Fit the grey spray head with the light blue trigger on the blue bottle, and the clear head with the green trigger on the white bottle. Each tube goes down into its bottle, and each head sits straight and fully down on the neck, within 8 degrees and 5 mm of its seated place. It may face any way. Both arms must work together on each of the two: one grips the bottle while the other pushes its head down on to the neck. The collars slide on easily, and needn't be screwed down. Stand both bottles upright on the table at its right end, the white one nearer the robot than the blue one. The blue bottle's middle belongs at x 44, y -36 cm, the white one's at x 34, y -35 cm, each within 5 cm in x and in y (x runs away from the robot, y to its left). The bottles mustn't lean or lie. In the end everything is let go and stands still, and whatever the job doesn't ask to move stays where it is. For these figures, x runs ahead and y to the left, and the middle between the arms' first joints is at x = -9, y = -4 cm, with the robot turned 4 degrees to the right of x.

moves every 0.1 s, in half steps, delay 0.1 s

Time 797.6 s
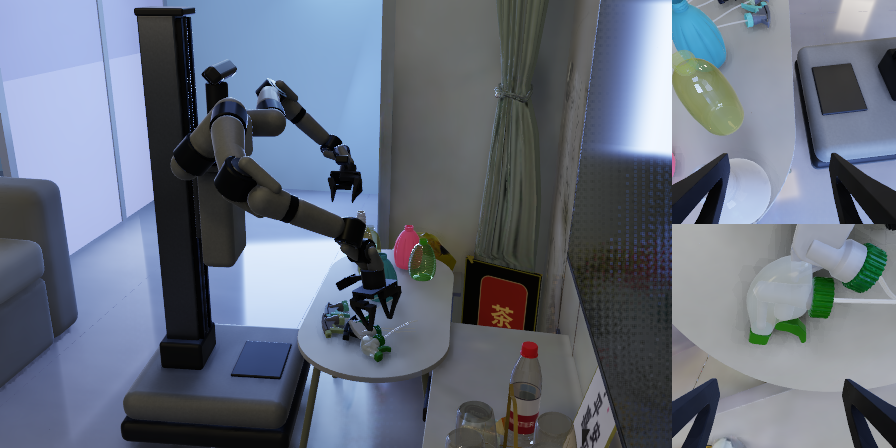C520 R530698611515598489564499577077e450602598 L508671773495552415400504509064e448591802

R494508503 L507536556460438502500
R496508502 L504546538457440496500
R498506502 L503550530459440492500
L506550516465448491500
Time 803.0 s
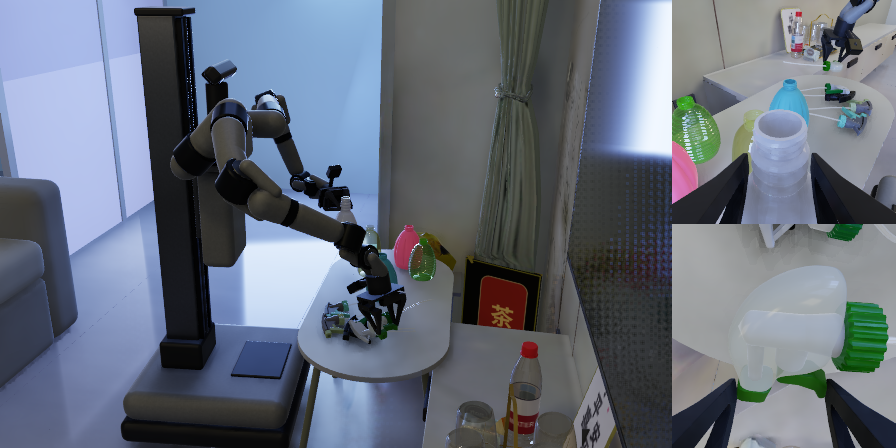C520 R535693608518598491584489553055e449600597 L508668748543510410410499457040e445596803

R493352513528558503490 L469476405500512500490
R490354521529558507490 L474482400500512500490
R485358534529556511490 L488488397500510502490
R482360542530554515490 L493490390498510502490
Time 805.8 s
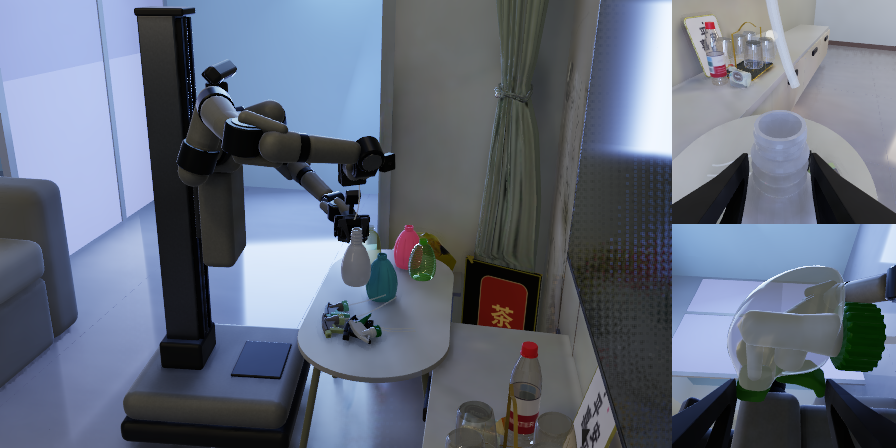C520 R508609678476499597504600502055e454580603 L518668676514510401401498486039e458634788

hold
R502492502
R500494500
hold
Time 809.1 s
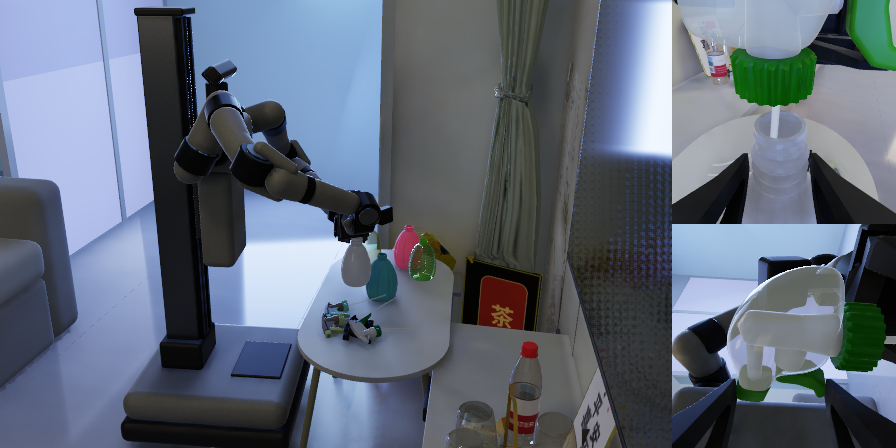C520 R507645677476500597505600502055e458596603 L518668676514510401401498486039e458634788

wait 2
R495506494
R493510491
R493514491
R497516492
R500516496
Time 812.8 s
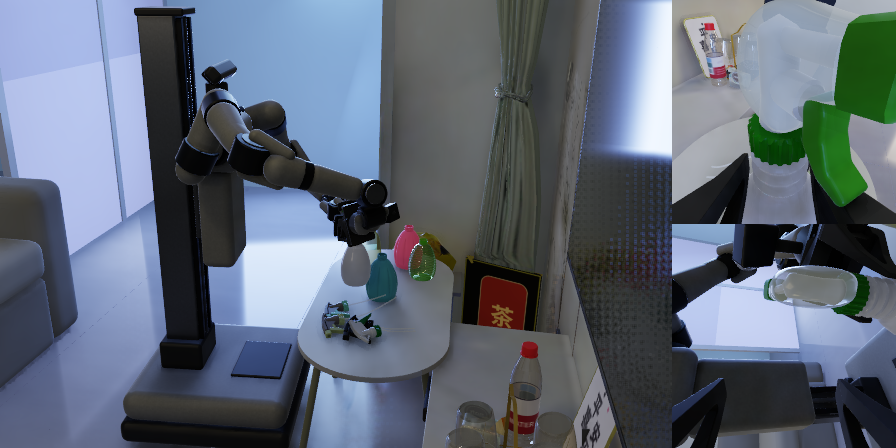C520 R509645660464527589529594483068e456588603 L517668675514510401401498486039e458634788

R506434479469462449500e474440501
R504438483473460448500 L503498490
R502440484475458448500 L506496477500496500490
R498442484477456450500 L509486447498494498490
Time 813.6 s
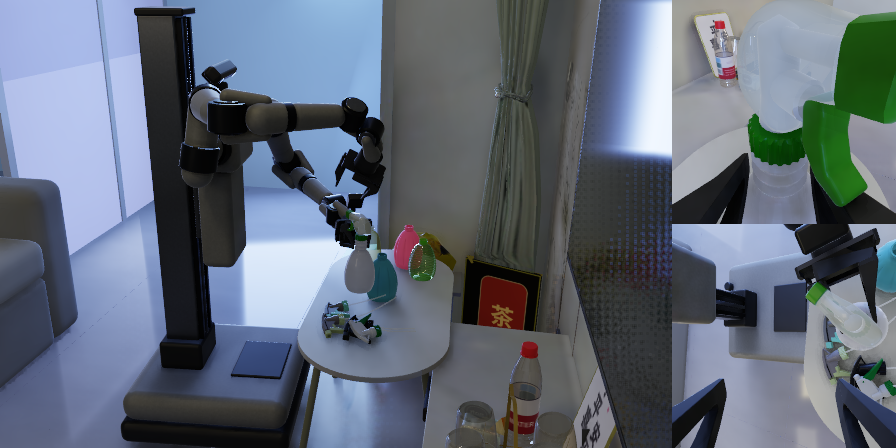C520 R511624652466584542592538499068e444568604 L521666657523512403403497476039e463643776

R497462490491472473500e465466508 L518474380496488496490
R501478492494486484500 L518478380498486496490
R502488496497496494500 L518480380498486498490
L516486380496484498490e506542377
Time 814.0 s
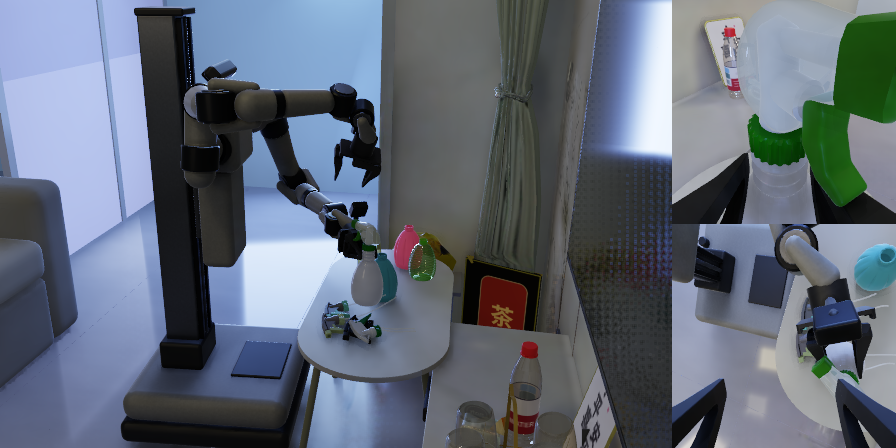C520 R511620651471590534596527509068e440564605 L525665638532512406405498467039e468651759

R498496500 L518494382496482498490e495538370
R498496500 L512520394494482501490
R498496500e495486511 L511538408496484500490
Re495484511 L505554433496490500490
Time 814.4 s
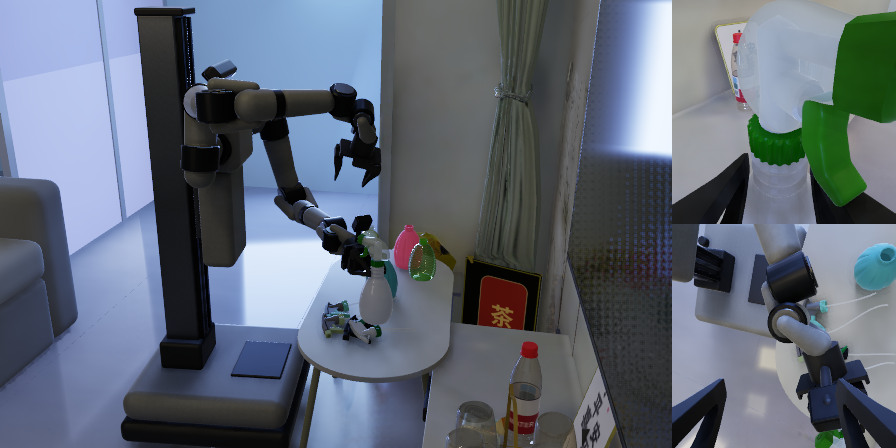C520 R510620651471590534596528509068e440563605 L530670615545511411411499455039e468657735

R504492504 L501564454496494502490
R503494508 L500558476
L501552490e477512470
L504532496e482512480
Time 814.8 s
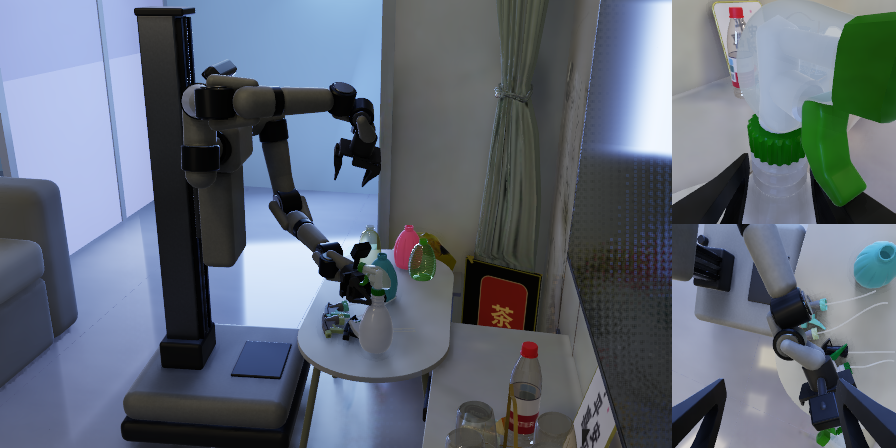C520 R511619651472590534596527509068e439562606 L530683609547511413412499452039e465658725

L499520494
L495510492
Re497488510 L500504496
Re497488510
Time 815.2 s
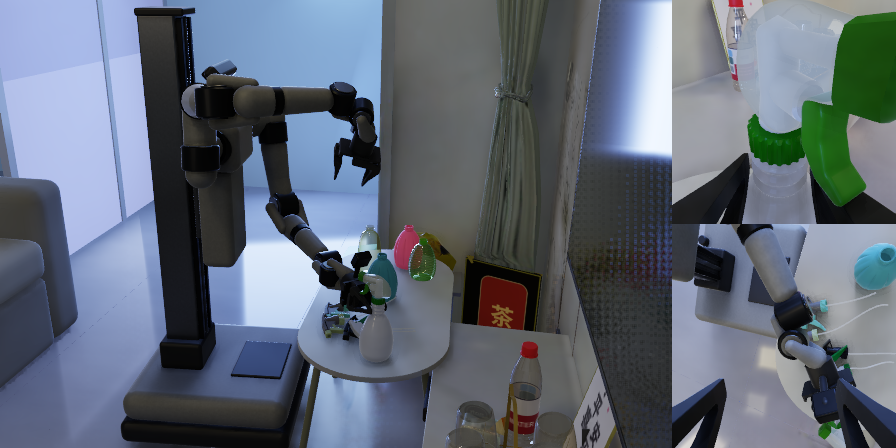C520 R511620651471589534596527509068e439561607 L530687609547511413412498452039e464659723

hold
R502496502
hold
R498504498
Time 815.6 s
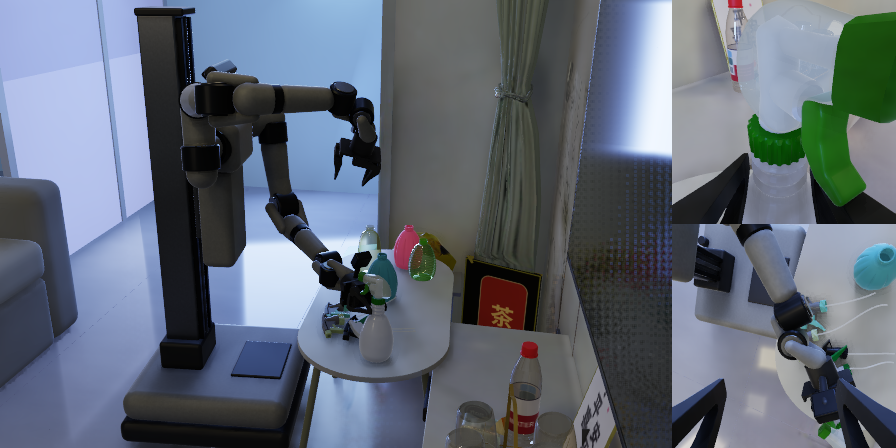C520 R511619651472590534596527509068e439560607 L530687609547511412412498452039e463659722

hold
hold
hold
hold
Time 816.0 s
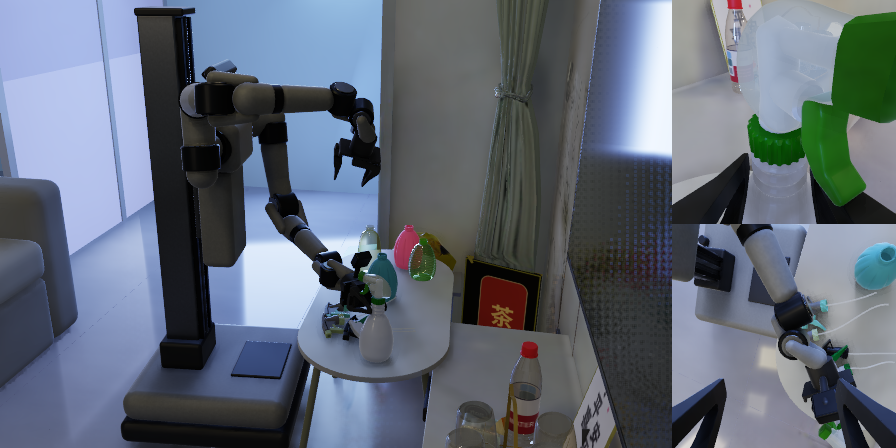C520 R511619651472590534596527509068e439560608 L530686609547510412412498453039e463659722

hold
L500498500500500500514
L500498500500500500513
L500496502500500500521
L499496506502500500511
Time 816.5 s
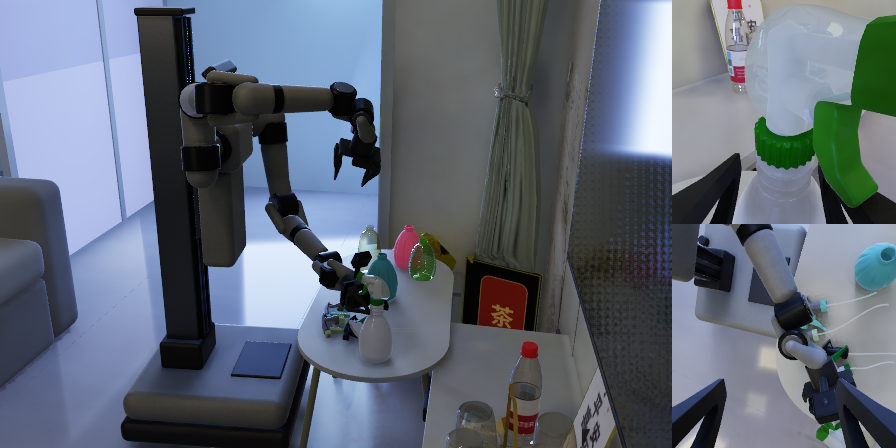C520 R511619651472590534596527509068e439560608 L530686609547510412412498453054e463659723

L492492517500500500506
L485494530
Re497488510 L472492547502500500515
Re497488510 L468488559502498500515
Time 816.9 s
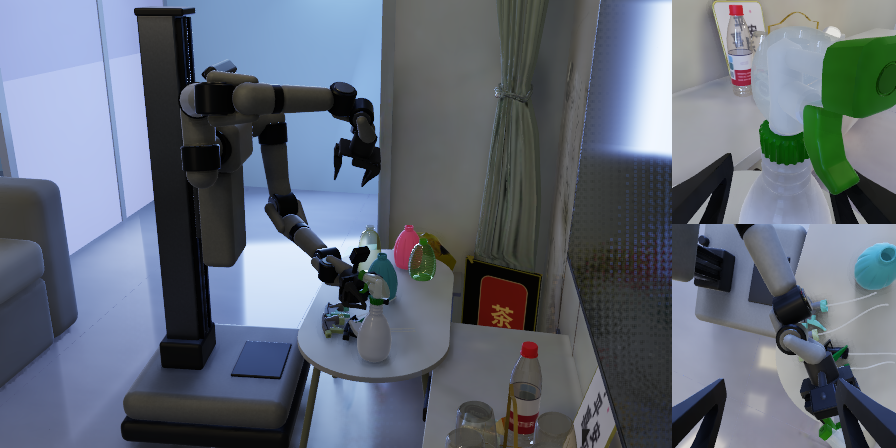C520 R511619651471590534596527509068e439560608 L528684612547509412412498453063e462660728

R502496500 L471470573502492500524
R502494502 L476456583504488502517e464516580
L481438596504482502510e452516581
R498504498 L485440610504476502500
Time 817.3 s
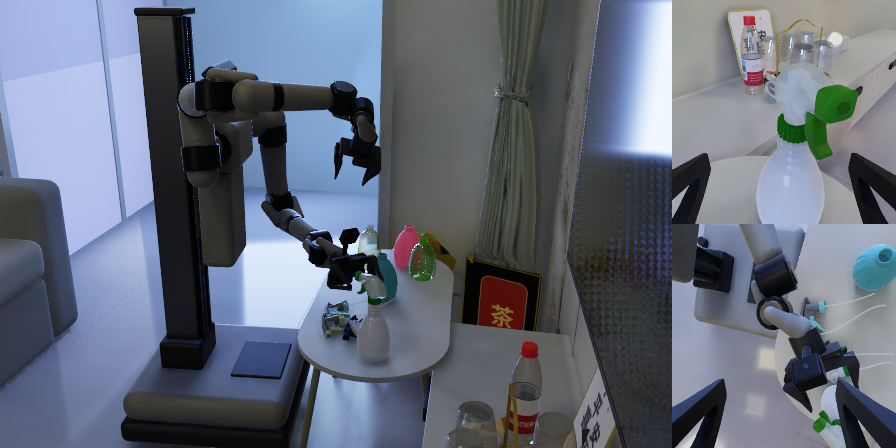C520 R511619651472590534596526509068e439559609 L522672628552509415415498447090e456663745

R496520502496496496485 L486464628506474503500
R495536511489492491485 L485484638506476503500e424504590
R486576521478478482490e503492512 L484502642506478503500e404502588
R483602530472470477500e512496515 L474516639505482506500
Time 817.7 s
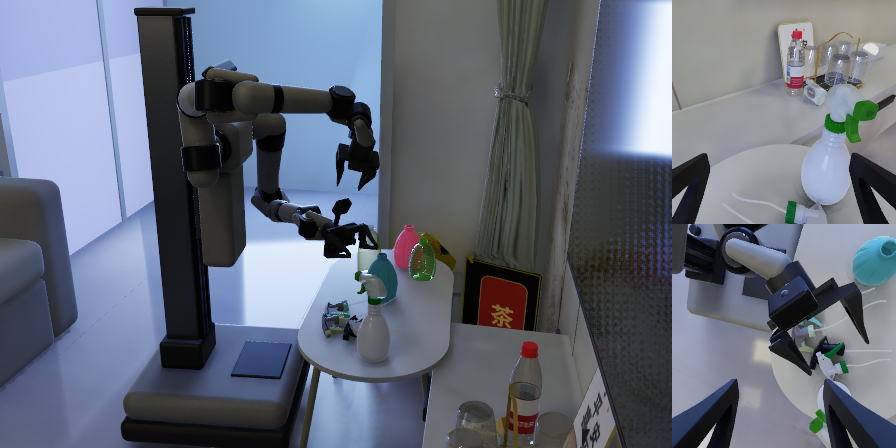C520 R510627652477594525597521513052e439559610 L522664655567510427426500432090e444663762

R480618538469458473500 L469528636505484506500
R486620540469452471500 L476530641504480504500e414464587
R483626534471446473500 L475544635505480506500e409464571
R484622538473440474500 L468558624503480508500
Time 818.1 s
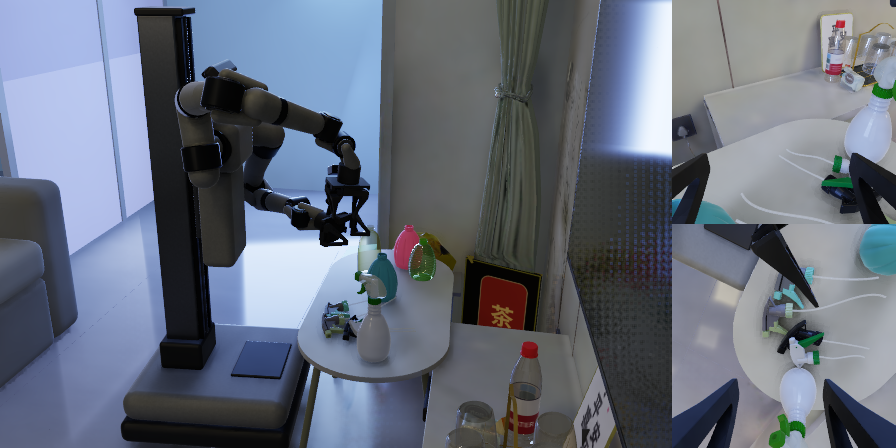C520 R507651659494600498591506542052e445560613 L518668683576512437436501423090e429658778

R485616534480436476500 L474582605503480508500
R485610534484434479500 L487592596503476506500
R489598529488432485500 L504602566503478506500e443522469
R491592531493428489500e550540517 L514602541503480506500e444546437
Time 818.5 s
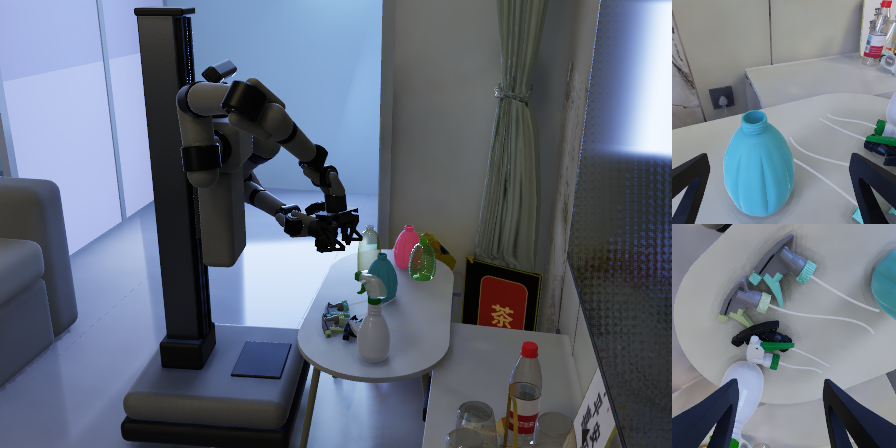C520 R505671664513598487568501573052e454564617 L516682700583515447446501416090e419654783

R496584522495428490500e541542512 L515564509498486504500
R495580515497428492500 L514530499498492502500
R495572513500428496500 L512502495
R499564514500428500500 L506498495e479514472
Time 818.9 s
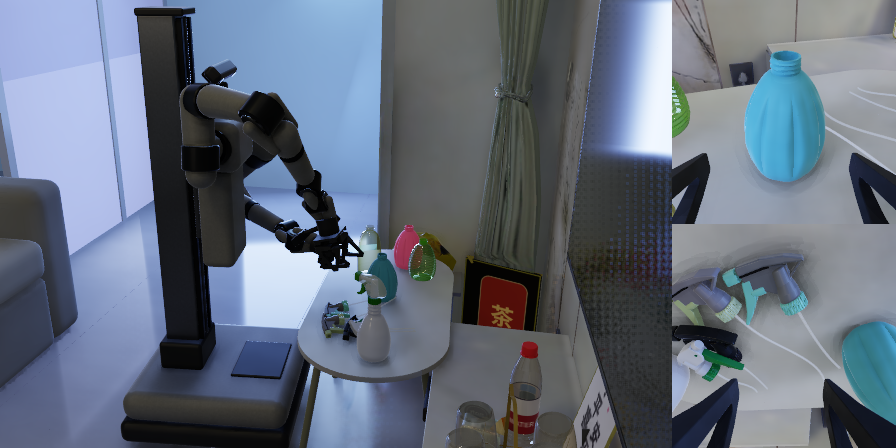C520 R505688669527596495516500599052e463572621 L519694704587518455454500411090e412660774

R503554510500436502500 L499498494e473512471
R503548508502444502500e520540498 L498502500
R500534504502466502500e509538485
R498526498502488502500
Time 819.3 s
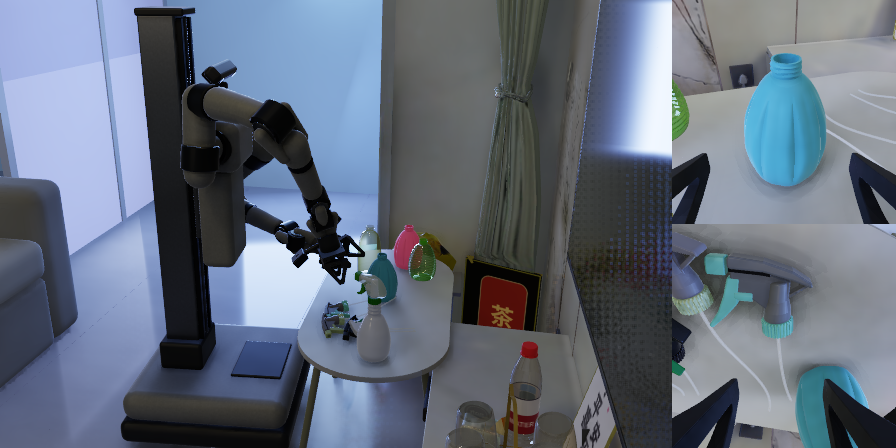C520 R506696671527596506479500598052e468576623 L519694703587517454453500412090e409662771

R499514494 Le489504489
R502506496 Le489504489
hold
hold
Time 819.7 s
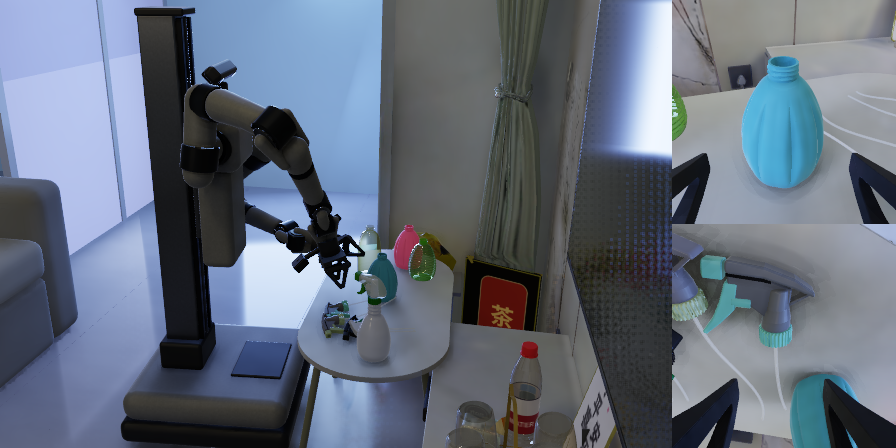C520 R506699670526596507476500597052e468579622 L519694703587517454453499412090e409662770

hold
hold
hold
hold
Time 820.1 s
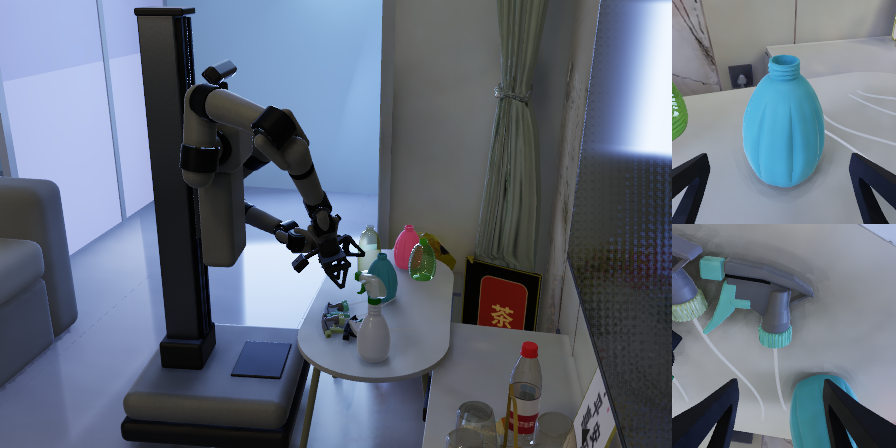C520 R506699670526596507476499597052e468580622 L519694703587517454453500412090e408662770

hold
R500510496 L506502495
R502518496 L513502491
R506536495 L528504479
R506550501500502502500e513552493 L539510472
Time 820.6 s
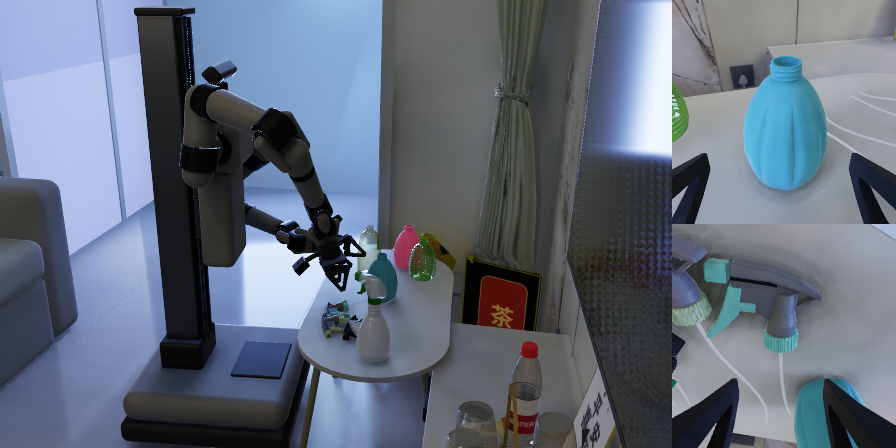C520 R507702669526596507476500597052e469583622 L521695702587518454454500411090e410664767

R509558505e513562493 L553508467e529530447
R509556505 L559506468e530530439
R506548495 L555506470
R503536506 L550504475
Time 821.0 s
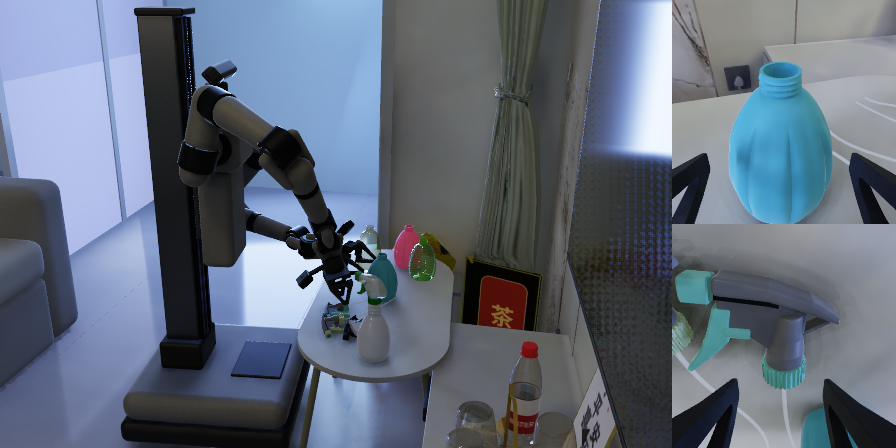C520 R509713669525597506477499597052e472592621 L531697697587518455454500411090e415669759

R505520508 L536504476
R507510505 L528502479e517510468
R505502508 L519502484e507508471
R505500508e497510492 L511502491
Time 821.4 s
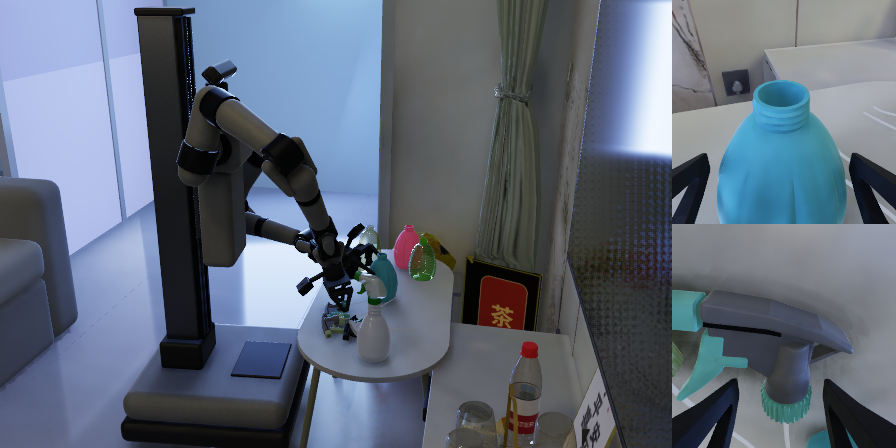C520 R509716669524597506477500597052e473595622 L537697692587517454453499412090e419671754

R503498506e495508492 L506504499
L502508502
R495502492 L500504500
R495502494 L500504500
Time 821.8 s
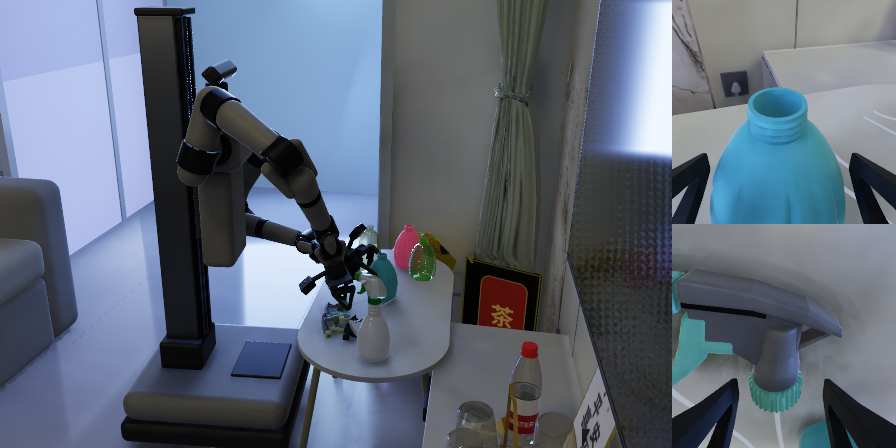C520 R510716670525596507477499597052e473596622 L537697692587517454453499411090e420671752

R500500498498500500465 L502504500502500500469
R500500500500500500465 L502504500502500500469
R500500500500500500479 L502500500500500500482
R500500500500500500489 L500500500500500500486
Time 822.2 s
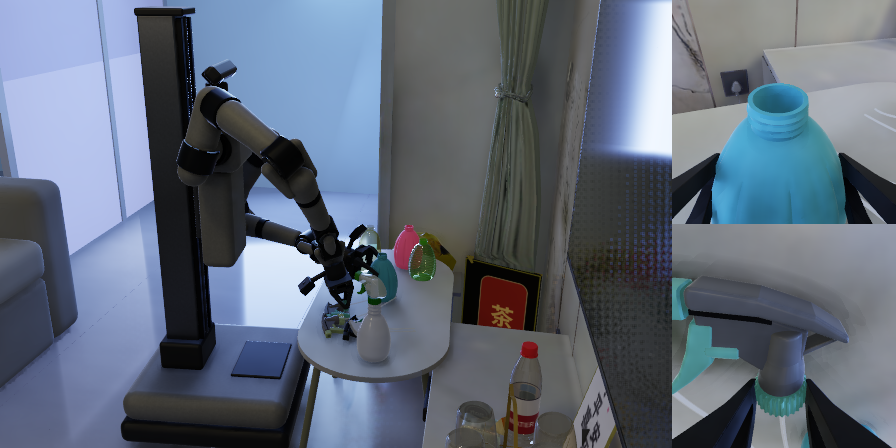C520 R510716670525596507477499597030e472596622 L538698692587517454453500412073e420671752

R500500500500500500489 L500500500500500500486
R500500500500500498489 L500500500500500500486
hold
hold
hold
